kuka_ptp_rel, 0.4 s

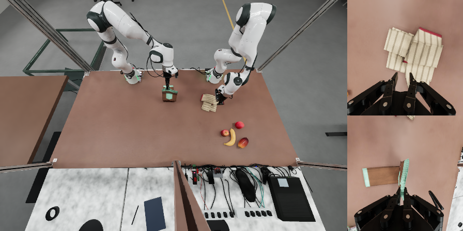R joints 86 -2 -23 -127 -22 128 -13, 287 -66 244, 29 -5 -96, 96 2 29, 12. L joints -8 -7 1 -161 2 154 84, 371 484 81, -1 0 -100, -100 4 1, 39. Camera 877 -12 1040, -35 1 -94, 1 100 0

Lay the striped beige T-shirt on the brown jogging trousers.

R: PTP_REL {A1 1.76, A2 -0.68, A3 4.52, A4 -5.25, A5 -5.34, A6 1.91, A7 11.02}
R: GRIP(0.1)
L: PTP_REL {A1 -0.03, A2 0.00, A3 0.04, A4 0.00, A5 -0.05, A6 0.00, A7 0.00}
L: GRIP(38.1)
